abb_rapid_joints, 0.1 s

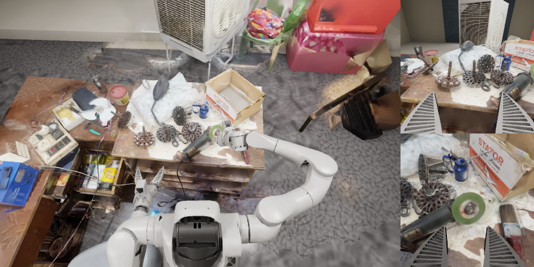R joints 31 -67 -89 -131 133 -27 -63, 531 -125 172, 51 15 -85, 20 -98 -5, 74. L joints 128 -4 -7 -163 -5 18 -6, 336 255 192, 92 -1 -38, 0 -100 2, 119. Camera -94 -14 1311, 50 1 -87, -1 -100 -1
T_ROB_R: MoveAbsJ [30.7,-66.6,-89.1,-130.6,133.2,-27.4,-63.1], vmax, fine, tool0;
T_ROB_R: g_MoveTo 74.2;
T_ROB_L: MoveAbsJ [127.9,-4.5,-7.2,-163.4,-4.7,17.7,-6.5], vmax, fine, tool0;
T_ROB_L: g_MoveTo 118.5;

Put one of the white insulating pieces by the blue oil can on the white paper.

T_ROB_R: MoveAbsJ [47.9,-49.0,-100.5,-105.9,146.2,-35.9,-61.4], vmax, fine, tool0;
T_ROB_R: g_MoveTo 71.8;
